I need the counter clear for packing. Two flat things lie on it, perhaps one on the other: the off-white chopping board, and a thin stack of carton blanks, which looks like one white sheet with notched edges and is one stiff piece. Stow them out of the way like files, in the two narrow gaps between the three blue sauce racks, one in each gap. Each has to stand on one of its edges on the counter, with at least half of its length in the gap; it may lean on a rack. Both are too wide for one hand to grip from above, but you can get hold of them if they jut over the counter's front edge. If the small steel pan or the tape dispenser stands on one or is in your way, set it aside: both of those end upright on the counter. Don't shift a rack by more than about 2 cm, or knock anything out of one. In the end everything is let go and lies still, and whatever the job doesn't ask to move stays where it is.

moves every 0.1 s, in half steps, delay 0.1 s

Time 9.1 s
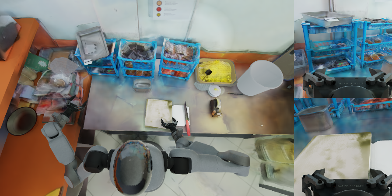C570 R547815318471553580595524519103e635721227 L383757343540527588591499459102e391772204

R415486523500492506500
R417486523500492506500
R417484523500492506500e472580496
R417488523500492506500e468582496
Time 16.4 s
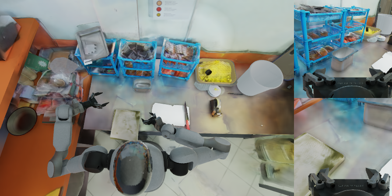C570 R501811320446564554578515560086e626746248 L429760343577538552559490420102e368754218

R554516473510520493491 L648526489486516493500
R558518470510522493494 L648522491489514491500e488492565
R568518470512526493490 L646522493491510489500e496500564
R576518469511528491493 L644526493491508491500
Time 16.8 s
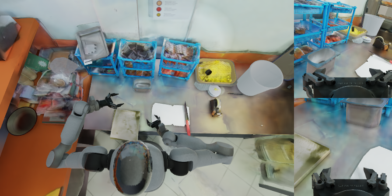C570 R515812317460560570588505547076e629742240 L461765342584537539549478415102e366753231

R590516464511530491488 L648524493491506491500
R600510466512532493492 L648524495491506491500
R610506463508530494489e515458453 L646532493492506493500e554554567
R612500465506526494493e517444457 L640538493494504494500e552542565
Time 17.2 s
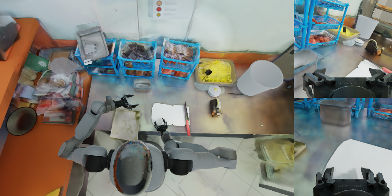C570 R534813312480554582597497526063e631737233 L491771342588534534544470416102e375765244

R614494467502522496494 L634548494494504498500
R612490465498518496500 L634550494496506498500
R614486465494516496500 L632552498498508502500
R612486463492512496500 L630556500498510506500e571522578
